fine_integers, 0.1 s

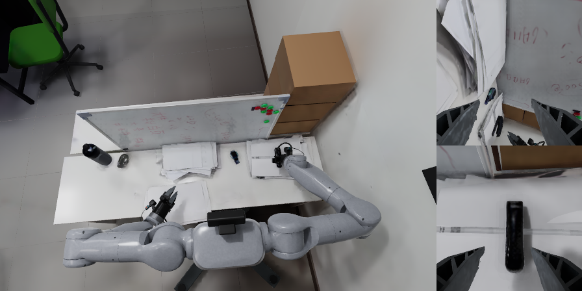R 380 -347 126, 43 -2 -90, -5 -100 -1, 49. L 239 231 172, 79 -53 -30, 35 -2 94, 55. Camera 39 19 1357, 34 -2 -94, -8 -100 -1
37977,-34701,12626,30596,-863,6871,4885,23892,23074,17243,16003,10495,5463,5545

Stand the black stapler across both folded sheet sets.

35326,-35207,15607,30471,-796,6842,4962,23896,23061,17259,15995,10498,5469,5646
